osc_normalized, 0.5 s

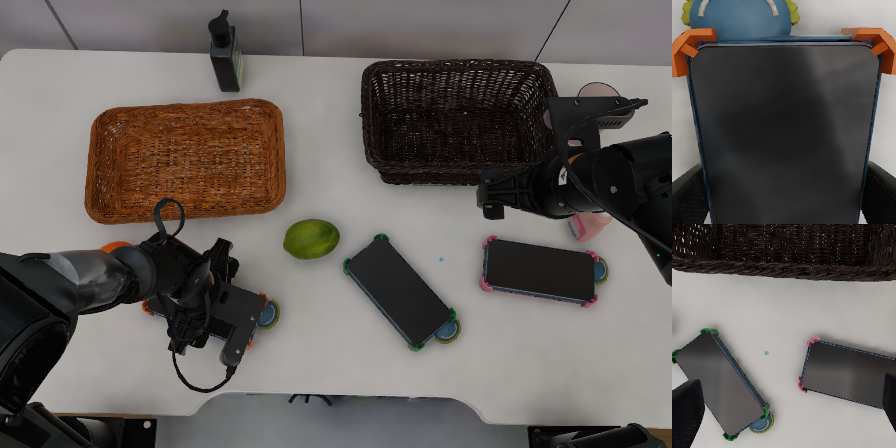R 296 -227 237, 31 13 -94, 12 -99 -9, 99. L 201 176 21, 2 -2 -100, -94 33 -3, 79. Camera 3 1 907, 35 0 -94, 2 -100 1

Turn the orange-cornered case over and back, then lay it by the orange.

[0.000, 0.000, 0.000, 0.000, 0.000, 0.000, -1.00, 0.007, -0.006, 0.000, -0.003, -0.009, 0.009, 0.24]
